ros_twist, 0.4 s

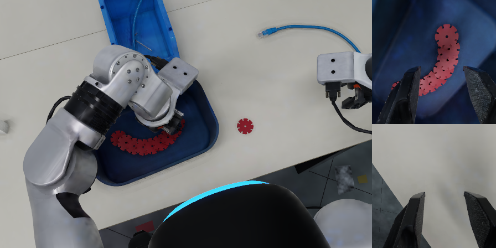R 216 -331 69, 4 9 -100, 91 -42 0, 41. L 276 0 66, 6 -10 -99, -80 -59 1, 45. Camera 75 26 693, 28 -10 -96, -32 -95 0

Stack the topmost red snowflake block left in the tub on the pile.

right_twist: {linear: {x: -0.001, y: 0.000, z: 0.000}, angular: {x: 0.00, y: 0.01, z: 0.01}}
right_gripper: {position: 0.040}
left_twist: {linear: {x: 0.006, y: 0.004, z: -0.002}, angular: {x: 0.00, y: 0.01, z: 0.03}}
left_gripper: {position: 0.045}
